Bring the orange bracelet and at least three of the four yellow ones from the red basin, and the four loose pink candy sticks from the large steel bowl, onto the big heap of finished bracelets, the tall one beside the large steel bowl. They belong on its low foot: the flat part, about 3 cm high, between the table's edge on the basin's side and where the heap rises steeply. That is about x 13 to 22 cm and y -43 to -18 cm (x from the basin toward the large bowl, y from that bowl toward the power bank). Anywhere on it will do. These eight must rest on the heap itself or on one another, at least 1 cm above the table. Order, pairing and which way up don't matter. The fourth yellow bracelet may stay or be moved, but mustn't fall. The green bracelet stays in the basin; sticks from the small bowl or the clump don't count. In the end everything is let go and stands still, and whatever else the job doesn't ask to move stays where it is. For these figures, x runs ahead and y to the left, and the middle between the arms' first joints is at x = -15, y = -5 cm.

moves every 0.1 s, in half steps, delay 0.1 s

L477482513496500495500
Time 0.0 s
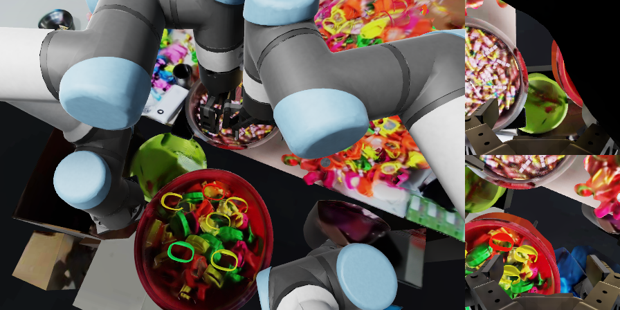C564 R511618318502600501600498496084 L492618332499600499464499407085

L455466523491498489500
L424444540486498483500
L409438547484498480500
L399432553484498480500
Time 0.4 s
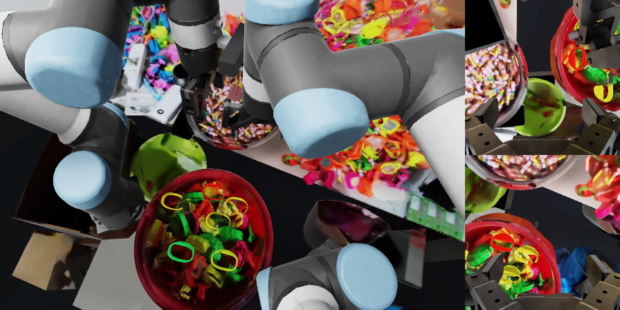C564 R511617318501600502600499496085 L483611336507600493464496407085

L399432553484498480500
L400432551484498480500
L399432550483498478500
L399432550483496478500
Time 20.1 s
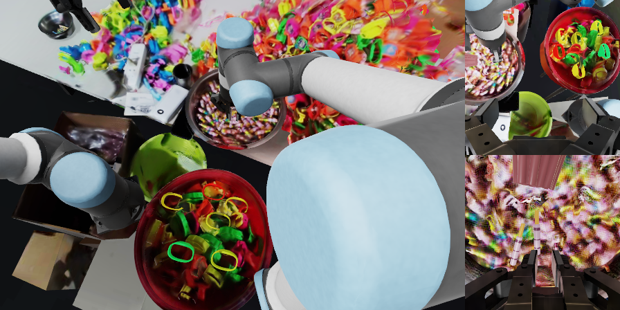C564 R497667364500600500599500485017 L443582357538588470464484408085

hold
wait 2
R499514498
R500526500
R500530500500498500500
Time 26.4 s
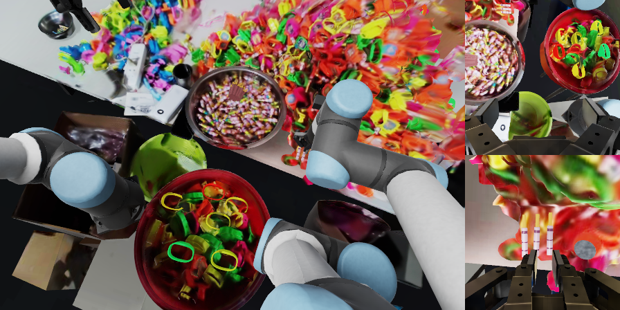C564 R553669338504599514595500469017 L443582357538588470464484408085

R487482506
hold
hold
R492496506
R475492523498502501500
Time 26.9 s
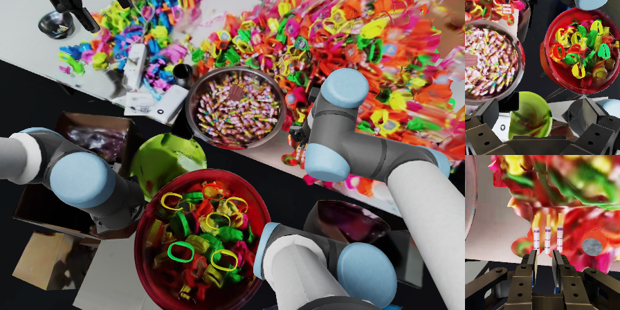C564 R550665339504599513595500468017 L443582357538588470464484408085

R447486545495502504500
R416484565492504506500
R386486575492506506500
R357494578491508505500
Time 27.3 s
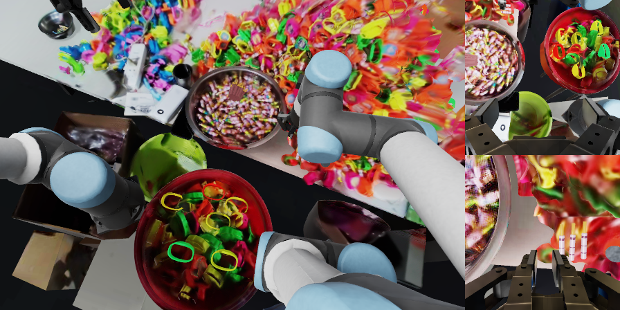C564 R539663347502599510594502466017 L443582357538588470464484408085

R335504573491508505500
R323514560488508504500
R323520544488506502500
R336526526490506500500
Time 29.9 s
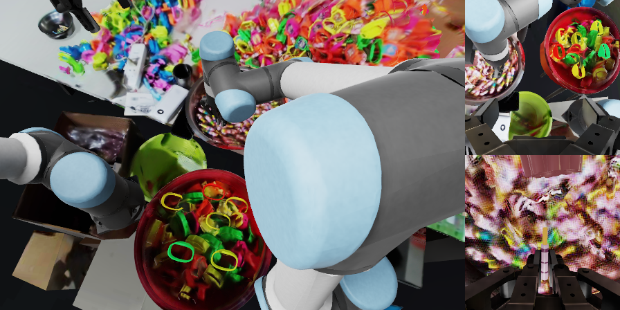C564 R488676365500600500591500459007 L443582357538588470464484408085

R502476499500500500492
R501454502500500500492
R509428493
R515416483503500500492
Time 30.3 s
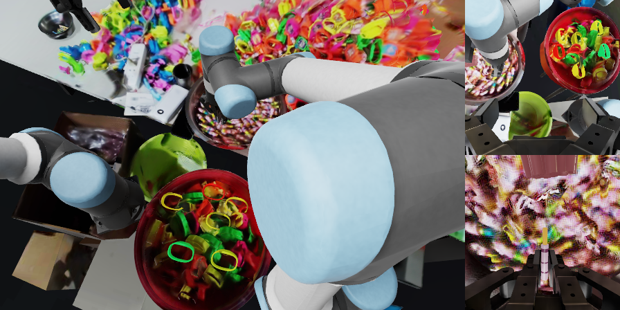C564 R489671364500600499591500459008 L443582357538588470464484408085

R536410458504498499492
R551414442506496498492
R542446454
R519476482
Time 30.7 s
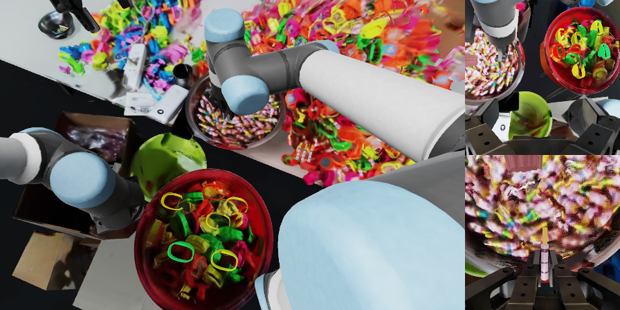C564 R495657357501600502592500460008 L443582357538588470464484408085

R503500500
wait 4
R513502500
R544506503501500502492
R588514504504498502492
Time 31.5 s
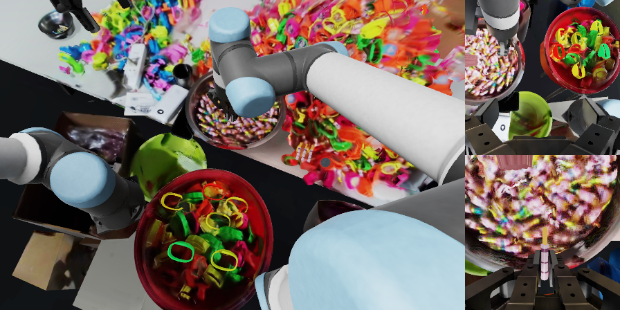C564 R497655356501600502592500460008 L443582357538588470464484408085

R628522500507496502492
R654532487508494501492
R667538475508494501492
R670542459509494498492
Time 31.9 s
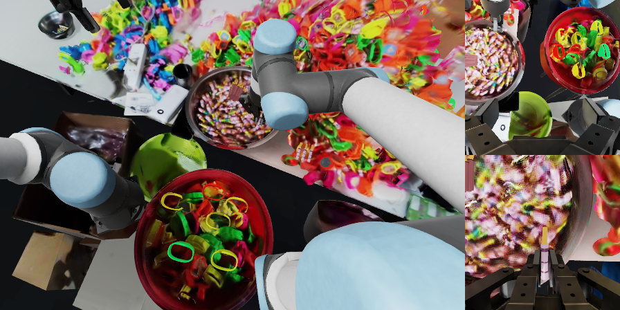C564 R520660355500600506593502463008 L443582357538588470464484408085

R661546446509492495492
R642548435509492495492
R618546434508494494492
R594538438508496494492
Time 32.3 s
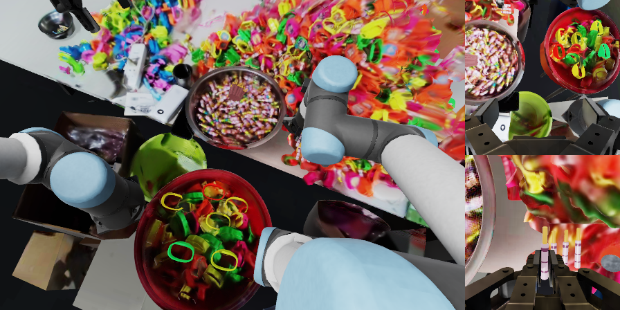C564 R549669345502599511594502467008 L443582357538588470464484408085

R567532449505496493492
R539520466
R516510485
R505500496
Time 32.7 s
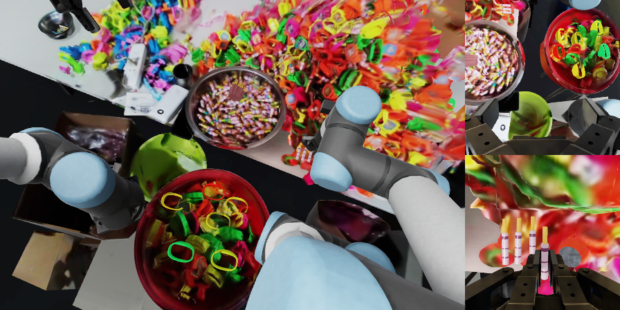C564 R560674336505599514595500469008 L443582357538588470464484408085

hold
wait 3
R502510509
R504518515
R503518513
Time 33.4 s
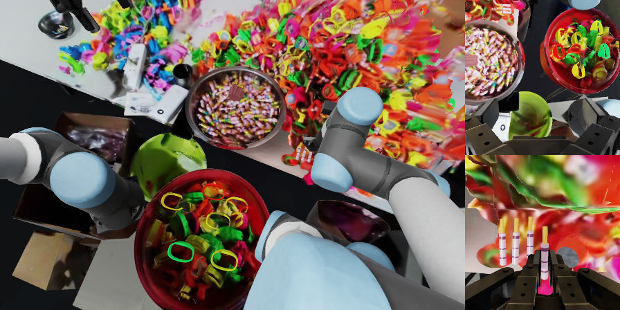C564 R561675337505599514595500469008 L443582357538588470464484408085

R499518506
R498522501
R497522500
R499516498
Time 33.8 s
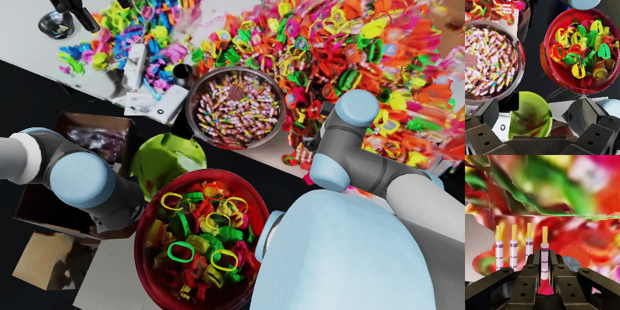C564 R561678338505599514595500469008 L443582357538588470464484408085

R499506498500500500514
R499504498500500500509
R497500500500500500509
R497500500
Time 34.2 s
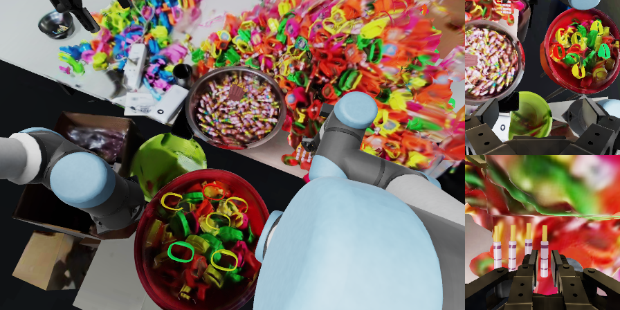C564 R561680338505599514595500469016 L443582357538588470464484408085

R499476498
R500454500
R488424497500492500500
R477412493500484500500
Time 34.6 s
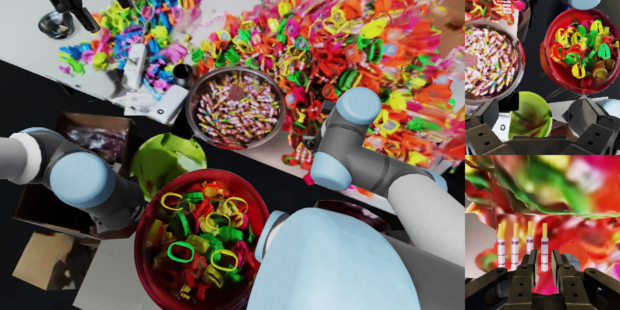C564 R561675338505599514595500470017 L443582357538588470464484408085

R443406479499470498500
R419410470498462497500
R437444476499472498500
R475474492500488500500
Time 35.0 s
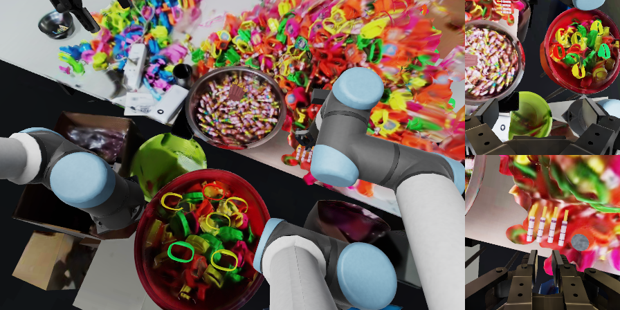C564 R551659334503599513599499487017 L443582357538588470464484408085

hold
hold
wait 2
R490498500499494498500
R467498501497480500500
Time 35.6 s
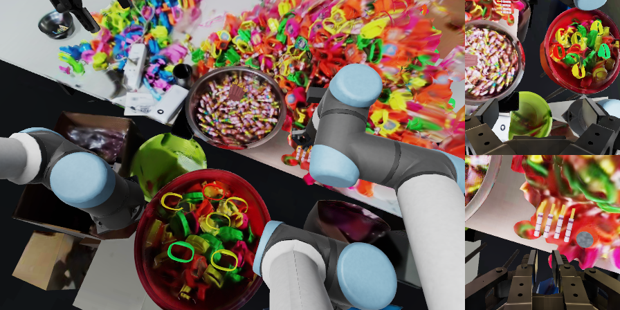C564 R549657333502599513599499490017 L443582357538588470464484408085

R433496497496458498500
R401496492493436498500
R373494481492418496500
R355496470492408496500
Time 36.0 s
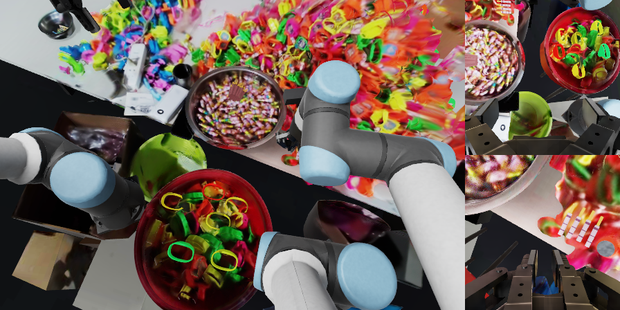C564 R536657332500599511598498518017 L443582357538588470464484408085

R345496453492402496500
R345498437491400495500
R353498425491402495500
R370500420492410493500
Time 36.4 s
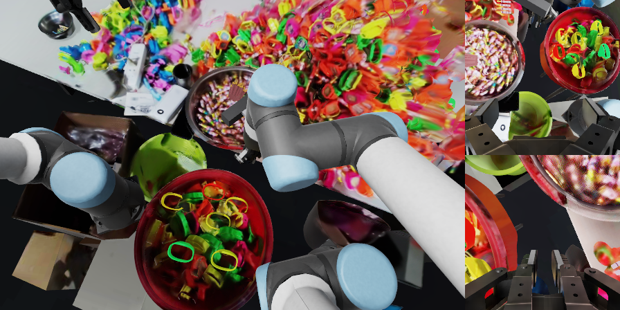C564 R508656323498600505569498572017 L443582357538588470464484408085

R392502422493422495500
R419502434495440497500
R451502455496462498500
R478500479499484498500
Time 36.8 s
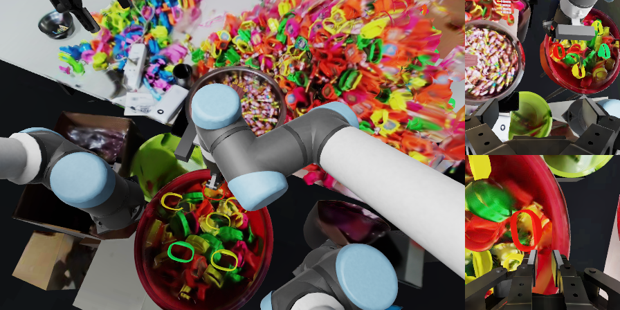C564 R490656310500600500530500595017 L443582357538588470464484408085

R493500495
hold
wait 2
R496512501
R493522503
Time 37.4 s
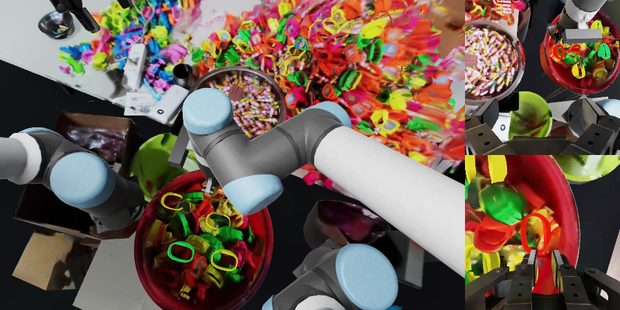C564 R488656309500600500525500597017 L443582357538588470464484408085

R490532503
R490532503
R490534503500498500500
R494526502
